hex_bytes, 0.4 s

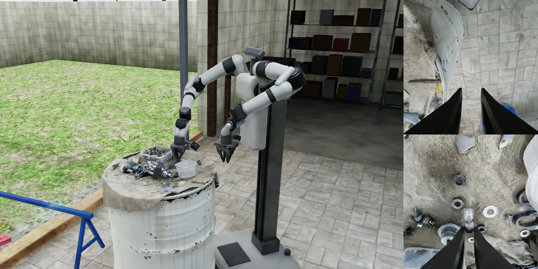R -124 771 1733, -7 100 3, -29 0 -96, 10. L 115 692 1542, 0 100 -1, 83 -1 -56, 21. Camera 823, 0 34 94, 100 0 0

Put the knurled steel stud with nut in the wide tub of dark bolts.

4DA65666B7EC86076CFFF800800800800800800C4C
